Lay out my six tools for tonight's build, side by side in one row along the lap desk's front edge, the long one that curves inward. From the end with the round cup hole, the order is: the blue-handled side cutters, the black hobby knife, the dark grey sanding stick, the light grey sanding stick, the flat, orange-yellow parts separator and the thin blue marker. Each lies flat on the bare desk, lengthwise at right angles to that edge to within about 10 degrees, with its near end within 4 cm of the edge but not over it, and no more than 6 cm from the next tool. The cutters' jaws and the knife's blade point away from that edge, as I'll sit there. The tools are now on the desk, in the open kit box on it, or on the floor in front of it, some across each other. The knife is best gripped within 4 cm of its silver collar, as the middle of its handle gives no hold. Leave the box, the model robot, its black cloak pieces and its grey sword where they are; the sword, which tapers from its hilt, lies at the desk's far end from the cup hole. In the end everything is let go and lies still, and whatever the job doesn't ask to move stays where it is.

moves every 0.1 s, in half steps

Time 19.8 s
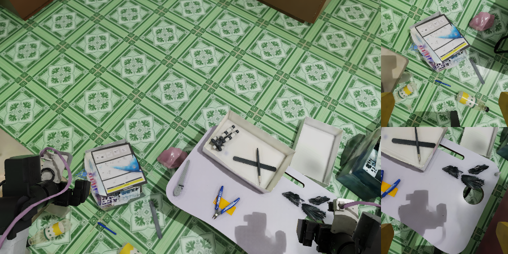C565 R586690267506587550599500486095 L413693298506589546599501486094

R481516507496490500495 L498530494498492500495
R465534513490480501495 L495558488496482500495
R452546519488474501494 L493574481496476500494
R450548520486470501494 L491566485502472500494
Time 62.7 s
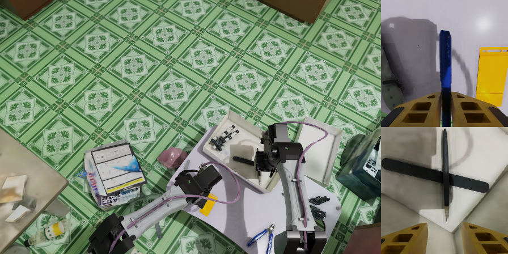C565 R568743325499599516600501497031 L505756302509598517586501449008

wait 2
R500528498494500500500
R500558500488500499500
R500560498486500499500
R500580496482500499500
R502580498482500499500
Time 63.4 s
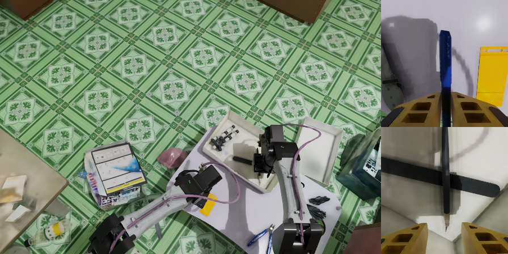C565 R568752325499600510600501497031 L505756302509598517586501449008

R502554502490500499500
R502546504492500499500
R502538502494500500500
R502534504 L502528498
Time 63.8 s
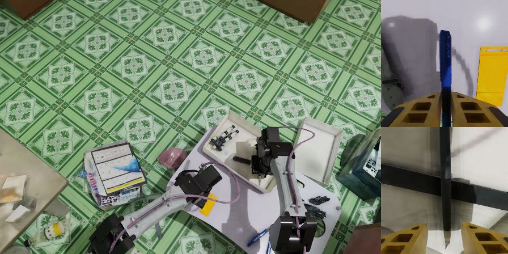C565 R568761325499600504600501496031 L505756302509598517586501449008

R502536504 L504556496
R502528502 L504568496
R502526498 L502570494
R500520496498500498495 L504550498
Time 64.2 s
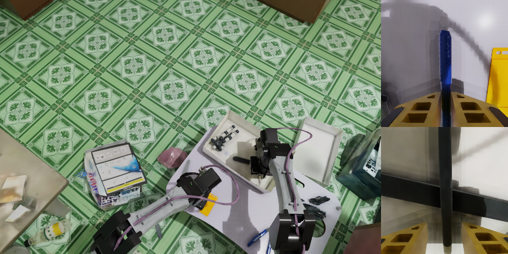C565 R568765325499600504600501496029 L505765302507598516586502448008

R500512496498500498495 L506534500
R502506498498500498495 L506520500
R502504496498500498495 L504514498
R502504496498500500495 L502512496
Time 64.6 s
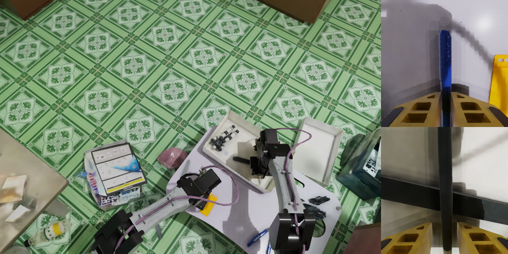C565 R568766325499600504600501496022 L506767302509598517586501448008

R500504496498500500495 L498512496
R500504496498500500495 L498512494
R500504496498500500495 L496512494
R500504496498500500495 L498510494
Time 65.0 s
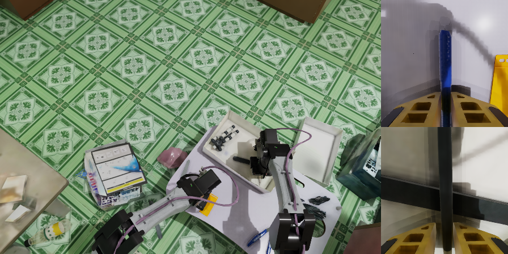C565 R568766325499600504600501496016 L506767302509598517586501448008

R500502496498500500495 L498506496
R500502498498500500495 L498506496
R500502498498500500495 L498506496
R500502498498500500495 L498506496
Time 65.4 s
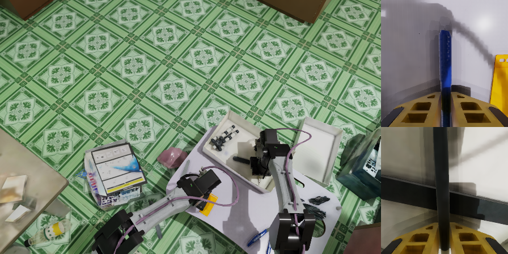C565 R568766325499600504600501496009 L506767302509598517586501448008

R500502498498500500495 L498506496
R500500498498500500495 L498506496
R500500498498500500508 L498506496
L498506496
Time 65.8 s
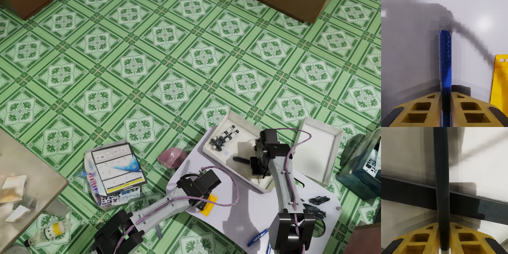C565 R568766325499600503600501496008 L506767302509598517586501448008

L498506496
R500492498 L498506496
R500484500 L498506496
R500464500504500500500 L498506496
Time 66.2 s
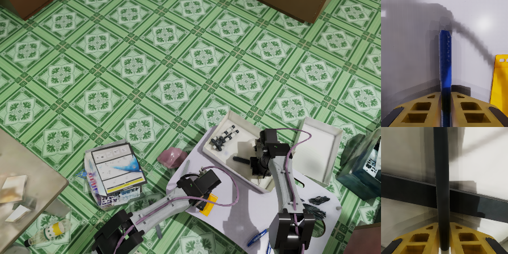C565 R568766324499600502600501496009 L506767302509598517586501448008

R500444504508500499500 L498506496
R502418504516500499500 L498506496
R501396508520500499500 L498506496
R501388512524500500500 L498504496
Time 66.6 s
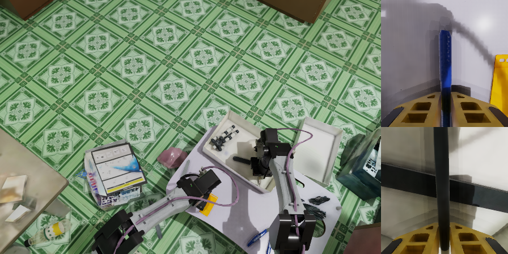C565 R568762323499600501600501496009 L506767302509598517586501448008

R501384514526500500500 L498506496
R501394514524500498500 L498506496
R501406512522500500500 L498506496
R501414510520500499500 L498506496
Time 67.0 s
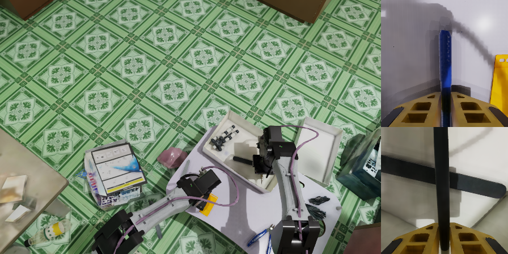C565 R568755324499600506600501496009 L506767302509598517586501448008

R501418512520500499500 L498506498
R501416512520500499500 L498506496
R501416514522500500500 L498506496
R501416514522500500500 L498506496
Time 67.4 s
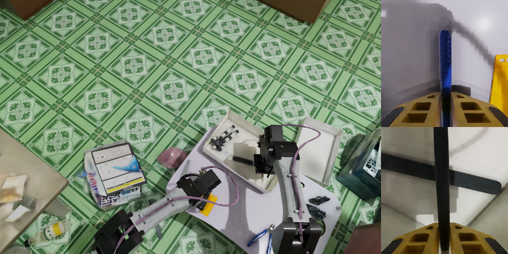C565 R568752324499600507600501496009 L506767302509598517586501448008

R501416514522500500500 L498506496
R501422512520500499500 L498506496
R501428512520500499500 L498506496
R501432512518500499500 L498506496
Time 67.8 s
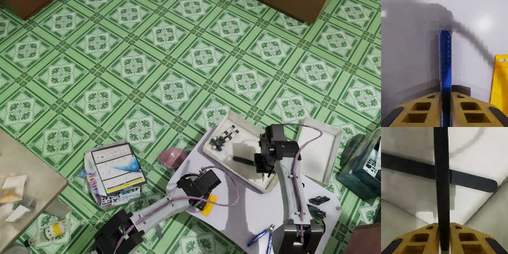C565 R568749324499600509600501497009 L506767302509598517586501448008

R501434512518500499500 L498506496
R501436512518500499500 L498506496
R501440512518500499500 L498504498
R501446512516500499500 L498506496
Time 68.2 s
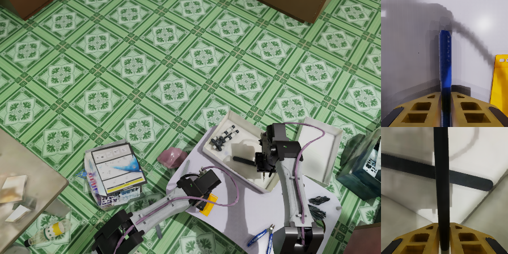C565 R568745324499599512600501497009 L506767302509598517586501448008

R501460510512500499500 L498506496
R501482508508500499500 L498504496
R500500504 L498506496
R500508500 L498506496
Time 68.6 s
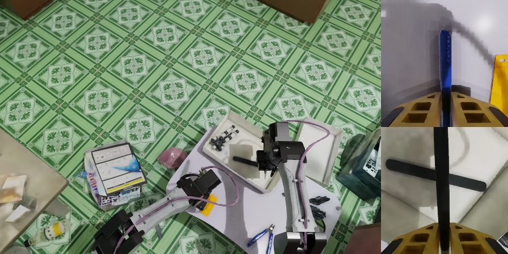C565 R568741325499599517600501497009 L506767302509598517586501448008

R500508500 L498506496
R500506500 L498506496
L498506496
L498506498
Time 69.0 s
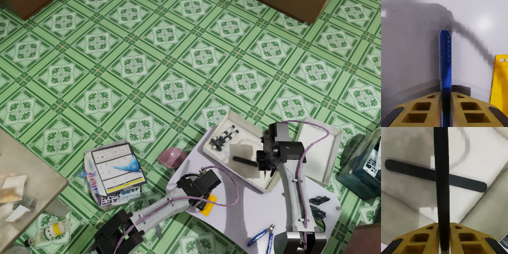C565 R568741325499599517600501497009 L506767302509598517586501448008

L498506496
L498506496
L498506498
L498506496
R500500498499456492500 L498506496500500500520
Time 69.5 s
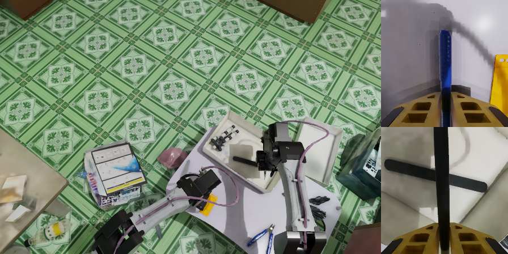C565 R568741325499599516600501497009 L506767302509598517586501448008

R500500498499412484500 L498506496500500500520
R500500498500376478500 L500506496500500500513
R500500498498358476500 L502506494
R500498500500348474500 L502506494
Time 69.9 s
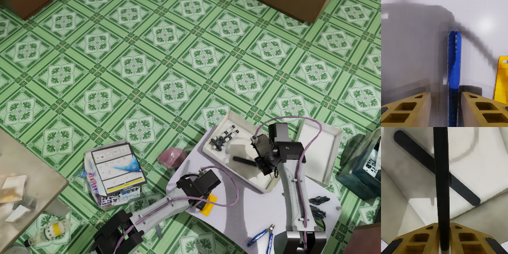C565 R568742325499599515590494542009 L505767303509598519586502449027

R500496500500344474500 L503506492
R487476483499372482500 L502500494
R475456462495402488500 L504494496
R473454462496436494500 L504494496
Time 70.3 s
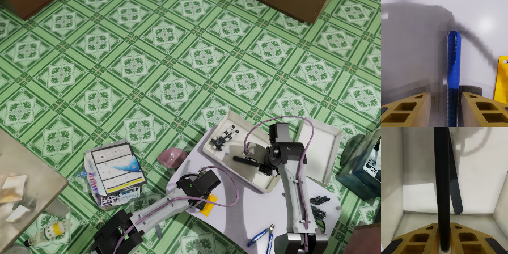C565 R569739323500599515543486589009 L505767303509598519586502449027

R470460440494450498500 L506488496
R468478419490454499500 L508480499
R472492424488460501500 L508478499
R475496432492460501500 L506462498
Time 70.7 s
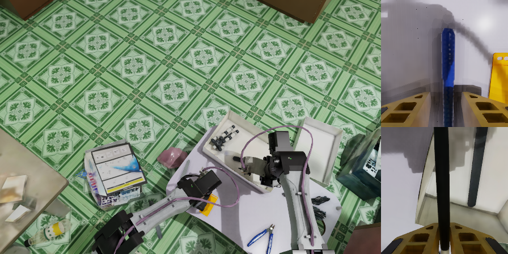C565 R566734313500599511525489596009 L506767302509598518585502448027

R475504432494458502500 L502448502
R477510434494462504500 L500444504
R477512434494462504500 L485428489502490496500
R479514434496460504500 L472414474504480496500
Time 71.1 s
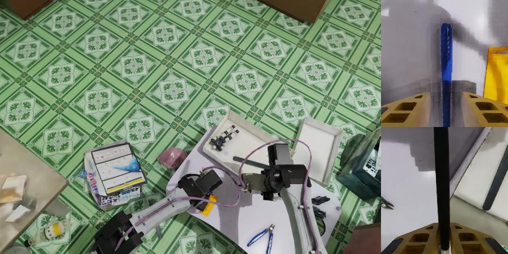C565 R565735300500600507506493600009 L505765300507599515586502449027

R479518438496464504500 L466408469506478494500
R478522440496464504500 L457416465509476493500
R478526444496462504500 L441440463511472493500
R480532440494462502500 L429462463512470497500
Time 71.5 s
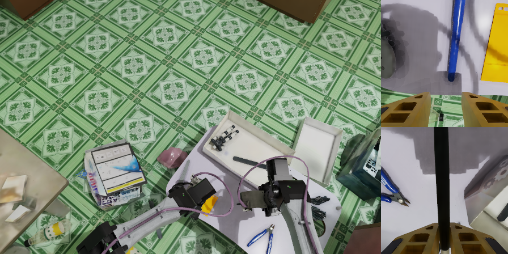C565 R564738289500600505489495599009 L497759291506599515591501458027

R480542448494462502500 L430472473514468495517
R483552459494462502500 L435474483517468491517
R484560467494462500500 L435476489519468489509
R487568481494462500500 L434482497519468489500
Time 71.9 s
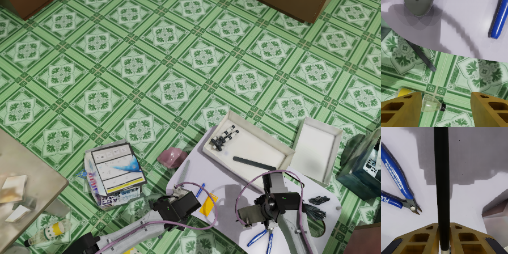C565 R562746282500600501472499596009 L484761282502599517595503470044

R488570493496462498500 L434490503519466491500
R492570501498462498500 L435494505519466491500
R494570502496468498500 L441510512519466491500
R494572500492472497500 L446522520521466492500
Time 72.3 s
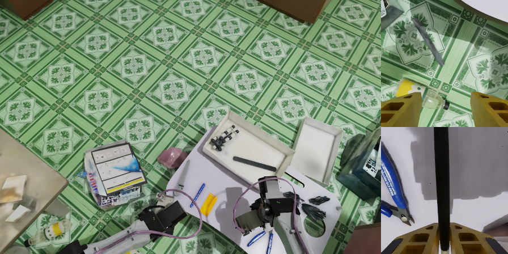C565 R562754281501600503457497590009 L472767278500598520599504483044

R494572498490476497500 L454532525521466492500
R494564496490482497500 L466540530521466494500
R494556494490488499500 L475546534521466492500
R495548492490492499500 L481552537521466494500
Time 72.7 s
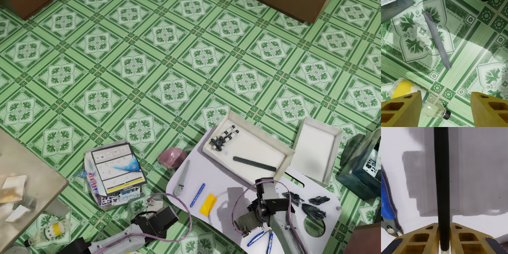C565 R562760282502600504450498587009 L466775277498597523600503495044

R495544490490494499500 L481566535518466495500
R495542486488496499500 L485568537518466497500
R495540486488498501500 L489566539518466495500
R495536484488498501500 L493566542518466495500
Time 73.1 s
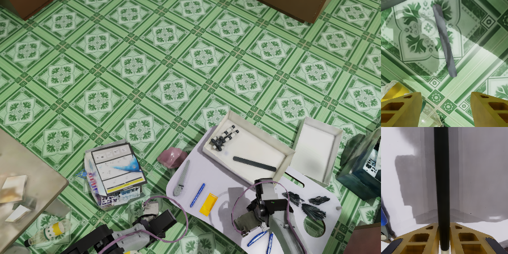C565 R562763283502600505449497586009 L462791277493597525599504511044

R495532482486498501500 L493568542518466495500
R495530482486498501500 L497564542518468495500
R495528482486498501500 L499540540518474497500
R495528482486498501500 L501528540516480497500
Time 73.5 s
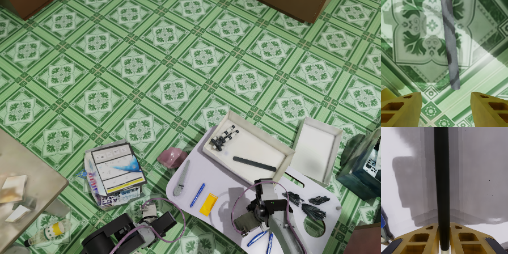C565 R562763283502600505449497586009 L460803277490596526597504522044

R495528482486498501500 L505522542516484497500
R495522484488498501500 L505524540514488497500
R495512488492498501500 L501522536512490499500
R495502490 L501514534512492501500
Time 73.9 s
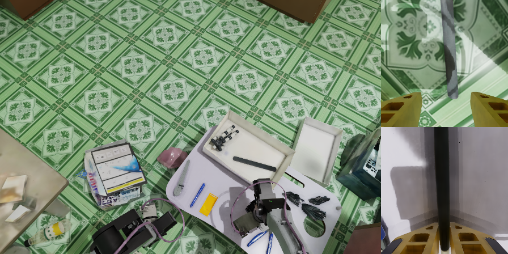C565 R561766282502600501448500586009 L460809279490596527597502526044

R497500492 L503508534512492501500
R498500494 L501506534512492501500
R498500496 L500508530510492501500
L496508528510492503500
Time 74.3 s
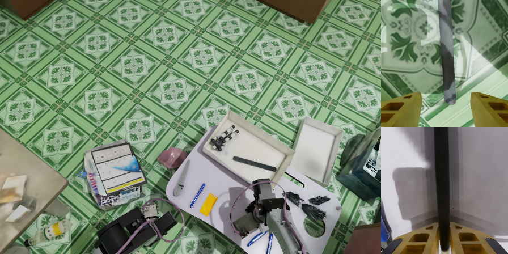C565 R561766281502600500448501585009 L461812280491595528596501527044

L496508528508492503500
L498502530508494503500
L498496530508494503500
L498492528508494503500
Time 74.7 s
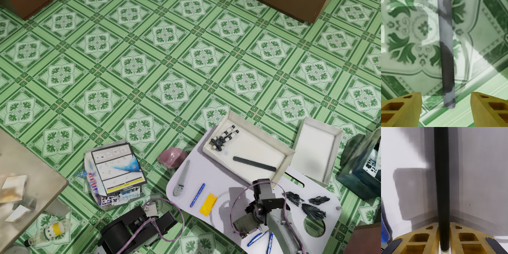C565 R561766281502600499448501585009 L461813280491595529596501528044

L496492524508496505500
L494492524508496505500
L494492524508496505500
L495494520506496504500
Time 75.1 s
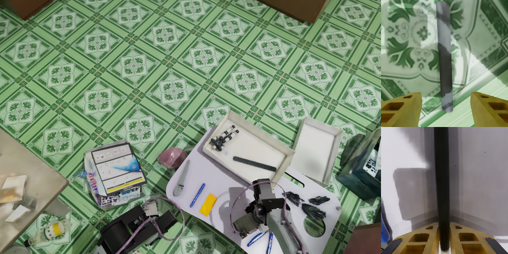C565 R561766281502600499448501585009 L461813282491595531596500529044

L495494512504498504500
L496496504
L496498500
hold
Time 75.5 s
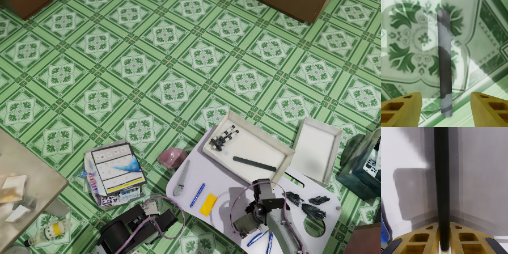C565 R561766281502600499448501585009 L460812284489594532596501530044

hold
hold
hold
hold
R500500500500500500520 L502528500
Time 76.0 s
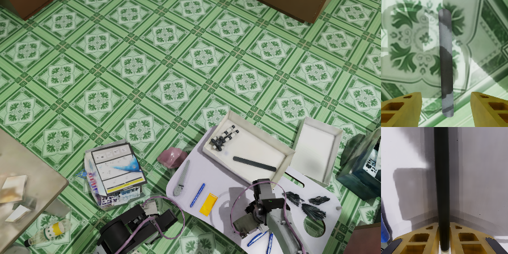C565 R561766281502600499448501585012 L460812283489594532596501530044

R500500500500500500520 L502556498500498498500
R500500500500500500512 L500578496
L500584496500496498500
L508566503502496494500
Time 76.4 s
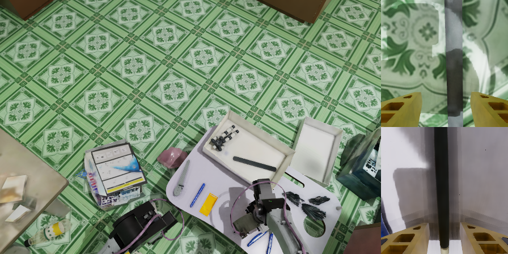C565 R561766281502600499448501585028 L458824282486594530595505530044

L514552507505496492500
R500492500502502498500 L514538507504498494500
R500482500 L510532503504498494500
R500468500510508495500 L506526500
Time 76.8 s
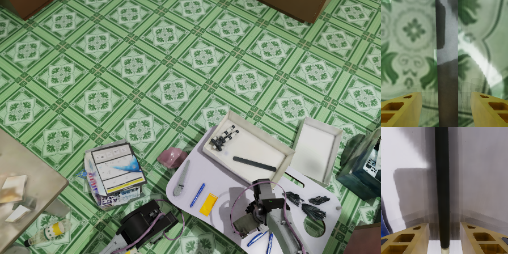C565 R561766281502600499448502585028 L460830283487594531595502531044

R500458500517512491500 L502522496
R500454502521514490500 L502518496
R502454506521516488500 L502514496
R505462508521516488500 L500512496
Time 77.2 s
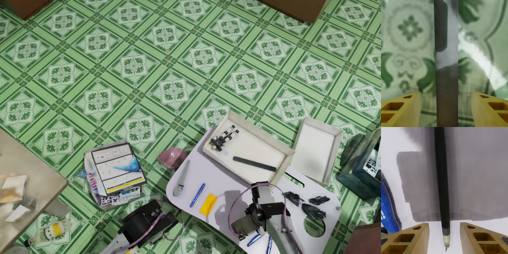C565 R560762280504600505451498587028 L460832283488594532595501532044

R507466509521516488500 L500512496
R508466507521516490500 L498514496
R507470513519514491500 L498512496
R507470515523516488500 L497514492
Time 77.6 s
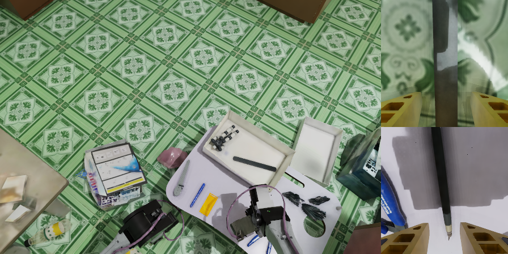C565 R560759279509599509456496590028 L460833283488594532595501532044

R505470512527518486500 L495516490
R505470510527516486500 L495516490
R507472515528554498500 L495516490
R509476519531594508500 L495516490
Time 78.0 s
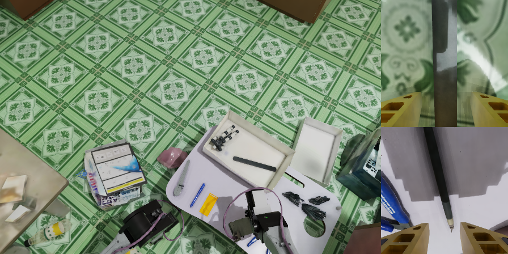C565 R560757278514598515468491594028 L460833284489594532595501532044

R507482517533624518500 L495516490
R505482514534640523500 L493516489
R503484514534646527500 L495516490
R503484514536650527500 L495516490
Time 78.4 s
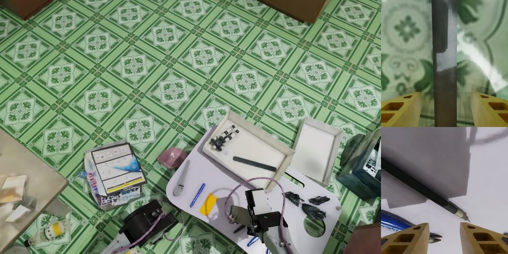C565 R560757278514598516531481593028 L460833284489594532595501532044

R503484514536652529500 L495516488
R503484514536654529500 L493516487
R503484514536656529500 L495516490
R503484514536656529500 L493516489
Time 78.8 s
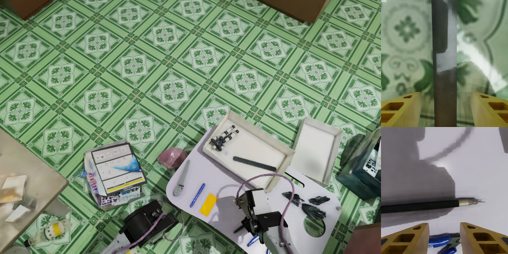C565 R559758278514598516586480547028 L460833284488594533595501532044

R503482514536656529500 L495514490
R503482514536656529500 L495516488
R503484514536656529500 L495516488
R503482516536656529500 L495514490
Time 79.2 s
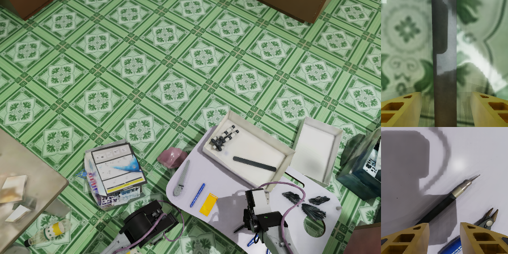C565 R559758279515597517596490476028 L460833284488594533595501532044

R503484514529614520500 L495516488
R505482514523572512500 L495516488
R505482514518540505500 L495514490
R505482514514522501500 L495514488
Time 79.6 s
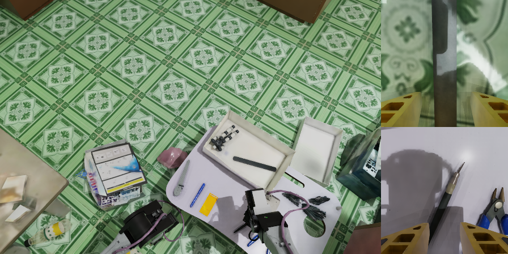C565 R559758279515597517582498443028 L460833284488594533595501532044

R505482514514514501500 L495516488
R505482514512510499500 L495516488
R505484514512506499500 L495514488
R503488512510502499500 L495514490
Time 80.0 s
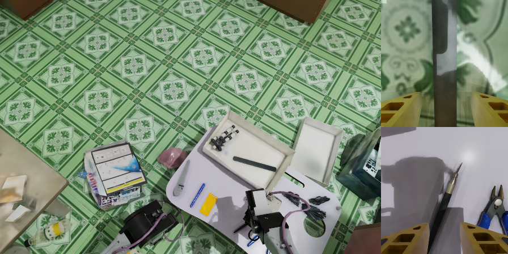C565 R559756279515597519579500439028 L460833284488594533595501532044

R505492508506500496500 L495514490
R504498504 L495516488
L495516488
L495516488
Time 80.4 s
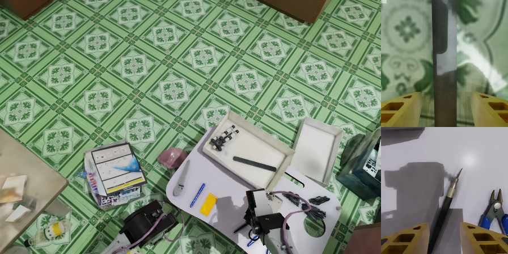C565 R559755280516596522579501439028 L460833284488594533595501532044

L495514490
L495514488
L495516488
R498520502498500500505 L495512490
R498538502498500500505 L495508490
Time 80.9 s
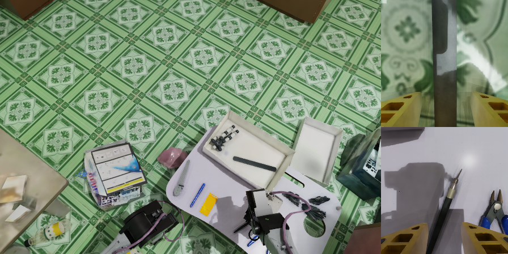C565 R559756280516596522579501439031 L460833284488594533595501532044

R498550502 L495508490496500500495
R496558502 L495508490496500500495
R496552504 L495508488496500500495
R495544508 L493508487494500502495
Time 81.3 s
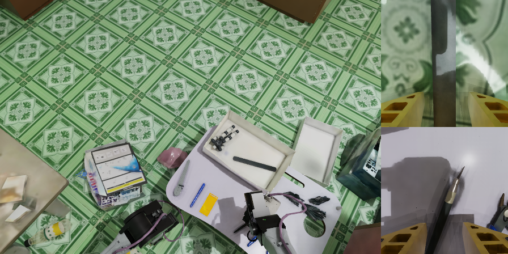C565 R560762280517596521579500439033 L460833284488593534595500532038

R495534508 L493508487494500502495
R498530506 L495508488494500500495
R498524502498500500495 L497508490496500500495
R498520498498500500495 L497508490496500500495
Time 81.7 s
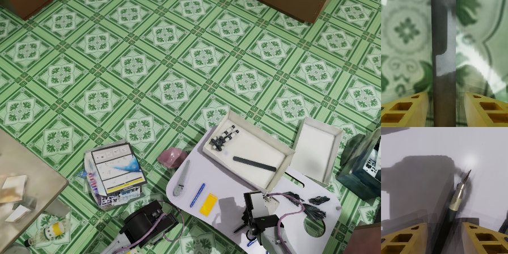C565 R559765281516596523579501439030 L460833284488593534595500532032

R498516498496500500495 L497508488494500500495
R498516496496500500495 L497508488494502500495
R498514498496500500495 L497508488494502500495
R498514498496500500495 L497508488494502500495
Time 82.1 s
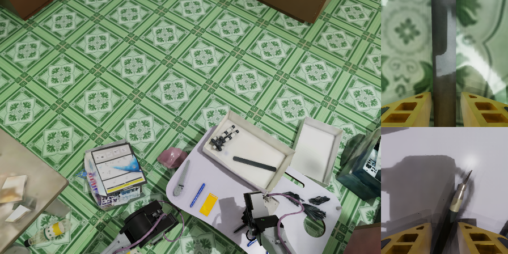C565 R559765281516596523579501439022 L460833284488593535595500532026

R498512496496500500495 L497508488494502500495
R498508496496500500495 L497508488494502500495
R498504498498500500495 L497508488494502500495
R500502500500500500495 L497508488494502500495
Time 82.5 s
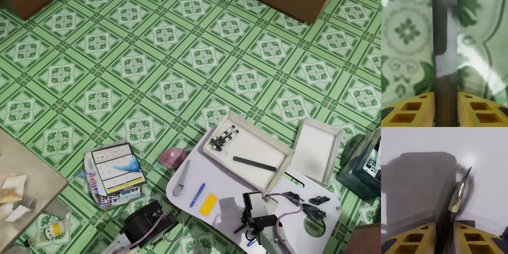C565 R559767281516596522579501439015 L460833284488593535595500532020

R500502500498500500495 L497508488494500500495
R500502498498500500495 L497508488494500500495
R500502498498500500495 L497508490494500500495
R500502498498500502495 L497508490494500500508
